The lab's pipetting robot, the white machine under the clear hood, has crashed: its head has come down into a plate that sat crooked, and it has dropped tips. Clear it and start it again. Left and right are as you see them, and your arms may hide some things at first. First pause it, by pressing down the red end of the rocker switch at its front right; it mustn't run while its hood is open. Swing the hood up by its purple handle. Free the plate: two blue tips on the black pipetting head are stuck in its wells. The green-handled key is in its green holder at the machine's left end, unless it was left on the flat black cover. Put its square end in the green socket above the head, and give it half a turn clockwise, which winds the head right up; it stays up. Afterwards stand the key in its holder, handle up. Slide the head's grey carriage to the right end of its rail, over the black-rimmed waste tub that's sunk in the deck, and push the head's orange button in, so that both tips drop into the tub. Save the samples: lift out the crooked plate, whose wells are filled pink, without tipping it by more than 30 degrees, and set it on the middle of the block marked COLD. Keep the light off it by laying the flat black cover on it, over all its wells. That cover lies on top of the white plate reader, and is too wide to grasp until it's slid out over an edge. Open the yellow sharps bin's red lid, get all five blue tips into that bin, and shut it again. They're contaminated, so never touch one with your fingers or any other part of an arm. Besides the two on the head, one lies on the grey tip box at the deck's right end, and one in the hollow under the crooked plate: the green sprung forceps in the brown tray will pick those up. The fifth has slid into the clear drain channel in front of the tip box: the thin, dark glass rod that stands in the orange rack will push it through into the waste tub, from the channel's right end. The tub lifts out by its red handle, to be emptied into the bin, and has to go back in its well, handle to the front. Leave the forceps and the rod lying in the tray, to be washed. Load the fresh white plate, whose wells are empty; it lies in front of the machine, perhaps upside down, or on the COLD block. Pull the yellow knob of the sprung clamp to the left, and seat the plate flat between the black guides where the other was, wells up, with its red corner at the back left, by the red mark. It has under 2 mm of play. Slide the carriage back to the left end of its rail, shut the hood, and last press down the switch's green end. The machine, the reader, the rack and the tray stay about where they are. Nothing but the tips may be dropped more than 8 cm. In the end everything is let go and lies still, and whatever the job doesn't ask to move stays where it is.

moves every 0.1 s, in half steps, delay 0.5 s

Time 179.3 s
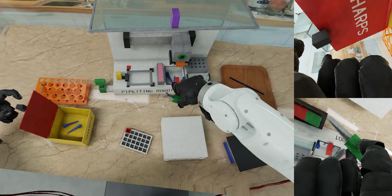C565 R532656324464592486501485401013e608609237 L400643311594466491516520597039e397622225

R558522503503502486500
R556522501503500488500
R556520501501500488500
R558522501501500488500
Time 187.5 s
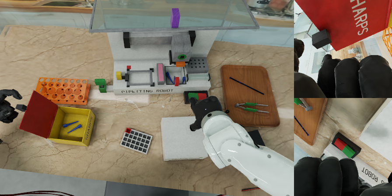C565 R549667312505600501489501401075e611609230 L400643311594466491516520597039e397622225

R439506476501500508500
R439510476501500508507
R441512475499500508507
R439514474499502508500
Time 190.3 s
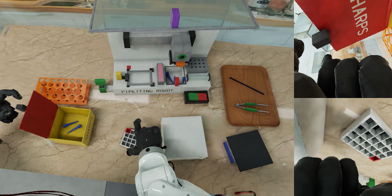C565 R499685294477597506479501402089e576638216 L400643311594466491516520597039e397622225

R496522498
R496542498
R499546494
R502536496
R500518498498502500460e489504485
R502506500498502500460e491504487
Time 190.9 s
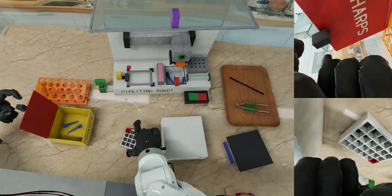C565 R499686294476597506479501402089e575638214 L400643311594466491516520597039e397622225

R500504498498500500460
R502504498498500500460
R502504496498500500460
R502504496498500500460
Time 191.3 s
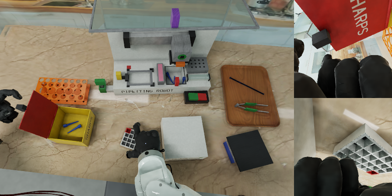C565 R499693294477597506479501402067e574639213 L400643311594466491516520597039e397622225

R502484496
R502464496
R498450502
R496448502
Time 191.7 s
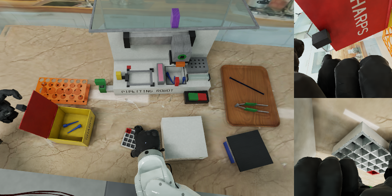C565 R498693294476597506479501402065e573639212 L400643311594466491516520597039e397622225

R498468500e498502496
R498488500e495502492
hold
hold
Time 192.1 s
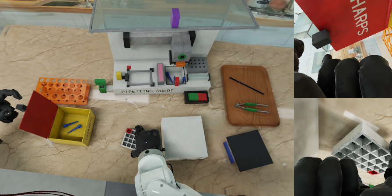C565 R499687293476597504478499402065e574639212 L400643311594466491516520597039e397622225

hold
R494496523500496502490 L499478512498500516500
R490492545502492502490 L500456526497498532500
R500480562506494499490 L513452529498500540500
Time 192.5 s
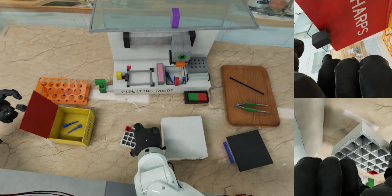C565 R499684294477597505479500402065e574639213 L400643311594466491516520597039e396621224

R504472562506492499490 L527466528498502540500
R506460564506490499490 L532480523499502532500
R510454565506492499490 L530486519500502526500
R514452565506492499490 L530492517500502524500
R510468543504494500490 L519492512499502514500
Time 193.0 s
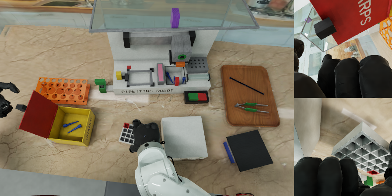C565 R497682300475597504483500401065e573639217 L401636316599484494509524597039e392616220

R514472545504496498490 L523494514500502516500e498496500
R513468553504492498490 L532498523500502524500e496496500
R515468551504494498490 L530490521504502518500
R512474547504496500490 L534494523504502518500
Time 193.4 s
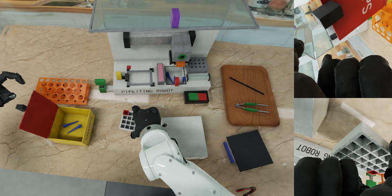C565 R498675310474597505490503401064e574637223 L406634321600503494505526596039e387610217

R509480549502494500490 L545500528502502524500
R510478559502494498490 L553498529502504526500
R508480562502494498490 L553500529504504526500
R506486564500494500490 L551504529504502524500
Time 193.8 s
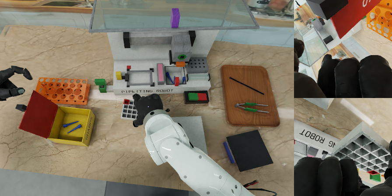C565 R499669319475597506495505400064e574635230 L411633324598517493502527596039e386608217

R506494564498494500490 L551504529504502522500
R504500564498494498490 L553506527504504520500
R502504562498494498490 L553508527506504520500
R500508560 L553510527506504520500
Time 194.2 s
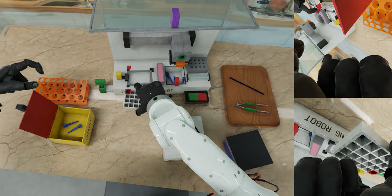C565 R501665328475597505500505400064e574633236 L419634330594534493498526597039e385607219

R499512558498496500490 L553510527506504518500
R497518555496494500490e478472544 L553512527505504516500
R499520556496496500490 L553514527505504514500
R497522555496496498490 L553516527505504514500
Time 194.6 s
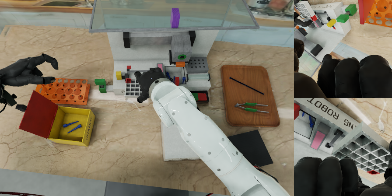C565 R501665342475597501506503400064e570629246 L430637337585552493495523597039e386607224

R493524549496496498490 L551518527507502511500
R497514528 L551520525507502511500
R499504510 L552524523505504512500
L550524523507504509500
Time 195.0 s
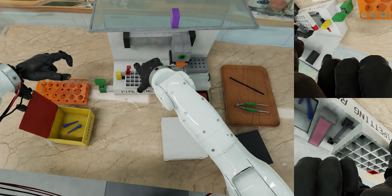C565 R500668351475597499509501400064e566625253 L438641341578562493494520598039e388609229

L546526524507502507500
L546530522507502505500
L546530522507502505500
L544534520507502505500
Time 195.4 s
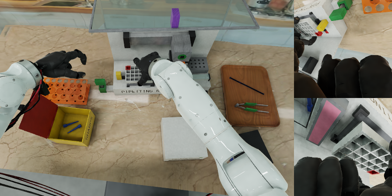C565 R499672359475597496511499401064e561621259 L448646346571570494494515599039e392613235

L544534520506502503500
L527522511
L523520510504502500500
L521522512506500501500
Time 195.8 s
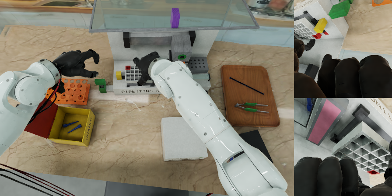C565 R499672359475597496511499401064e561621259 L458653351566575497495509599039e398618240

L525526508
L515514507502502500500
L511512507
L511512507502500502500
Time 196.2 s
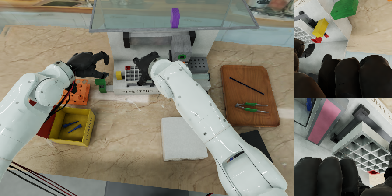C565 R499672359475597496512499401064e561621259 L463658354565576499495506600039e403621243

L513514505502500500500
L511512505
L511512505502500500500
L511510505
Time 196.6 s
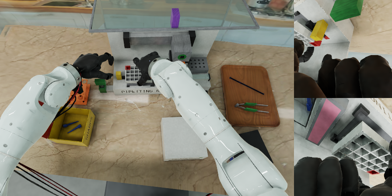C565 R499672359475597496512499401064e561621259 L467662356564577500496503600039e406623245

L510510503502502500500
L506506501
hold
hold
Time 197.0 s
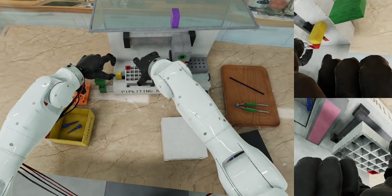C565 R499672359475597496512499401064e561621259 L469665357564577502496501600039e408624246

hold
R502504500 L512514501502498500500
R502508498 L524528500
R502508498 L528532495
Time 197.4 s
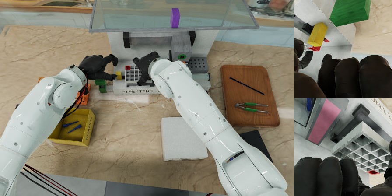C565 R499672359475597496512499401064e561621259 L470666357564577502497501600039e409625246

R502506498 L522528498
R502504498 L510514501500500500460
R502504498 L504504500500500500460
R502504498 L498500500500500500490
L498500500500500500490
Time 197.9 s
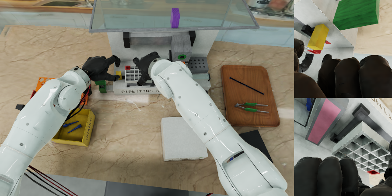C565 R499672359475597496512499401064e561621259 L474670357564577503496500600039e411626246

L498500500500500500490
L492500501
L484500500
L480500500
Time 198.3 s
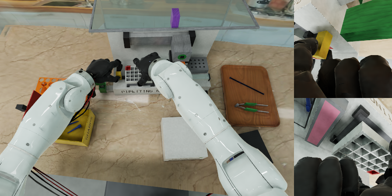C565 R499673359475597496512499401064e561621259 L475672357564577503496500600013e413626247

L480500500
R500506500 L486500499
R500512500 L492500501
R502510500
R498510500
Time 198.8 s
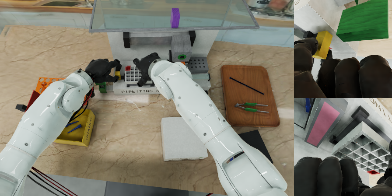C565 R499673359475597496512499401064e561621259 L473672357564577503496500600013e412626247

R496512500
R496516498
R496516498
R498510498
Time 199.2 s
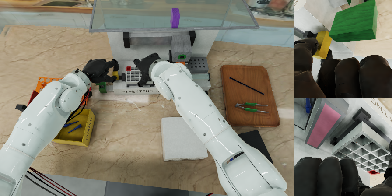C565 R500674359476597496511499401064e561621258 L472672357564577503496500600013e411626246

R498504498
hold
hold
hold
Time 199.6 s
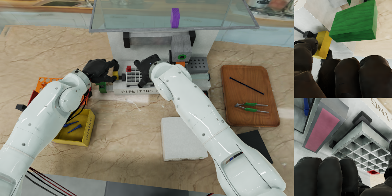C565 R500677359475597497511499401064e560621258 L472672357564577503496500600013e411626246

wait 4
R498502498498498500529
R498502498498498500529
R498502498500500500523
hold
hold
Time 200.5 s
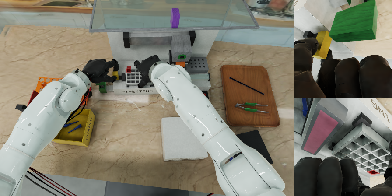C565 R500677359475597497511500401064e560621258 L472672357564577503496500600013e411626246

hold
hold
R500480500 L502500500
R500462500 L506500501
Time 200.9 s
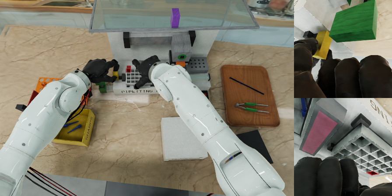C565 R499678359475597496512499401089e560621259 L472672357564577503496500600013e411626246

R502454504 L508500501
R507454505 L510500501
R505468506 L506500501
R505486506 L504500500500500500534
R504496504 L500500500500500502534
R504498504 L502500500500500502521
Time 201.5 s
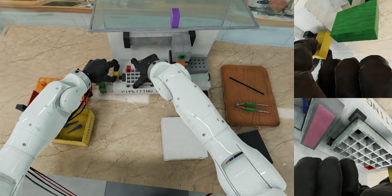C565 R499673358476597496513499401089e561621258 L472672357565576503496500600013e412626246

R504498504
R504496504
R504498502
hold
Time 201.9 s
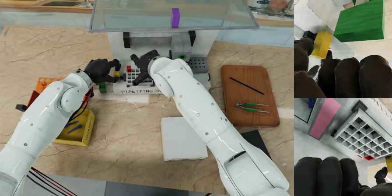C565 R499669358476597496513499401089e562621259 L473672357564577503496500600039e412626247

L492492497
L483484494
L479486494
L483490494
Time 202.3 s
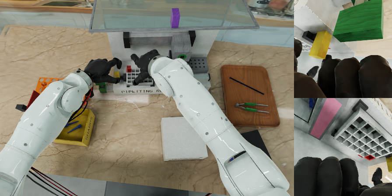C565 R499668359476597496512499401089e562621259 L473672357564577503496500600041e412626246

L485492493
L485492493
L487492495
L487492495
